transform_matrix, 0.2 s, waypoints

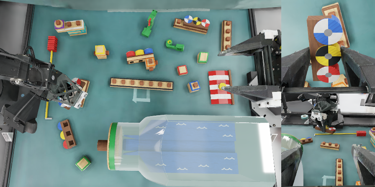R 2 -177 295, -1 100 -9, 100 1 4, 65. L -9 204 118, 0 -9 -100, 49 87 -8, 37. Camera -126 4 667, 21 -1 -98, 1 -100 1
right matrix: -0.040 0.999 -0.006 0.002 0.085 0.010 0.996 -0.177 0.996 0.039 -0.085 0.295; gripper: 0.065
left matrix: -0.872 0.489 -0.004 -0.009 0.487 0.868 -0.094 0.204 -0.043 -0.084 -0.996 0.118; gripper: 0.037

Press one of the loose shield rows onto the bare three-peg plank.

right matrix: -0.040 0.999 -0.006 0.002 0.084 0.010 0.996 -0.177 0.996 0.039 -0.085 0.295
left matrix: -0.974 0.225 -0.004 0.009 0.226 0.974 -0.021 0.213 0.000 -0.022 -1.000 0.083; gripper: 0.000
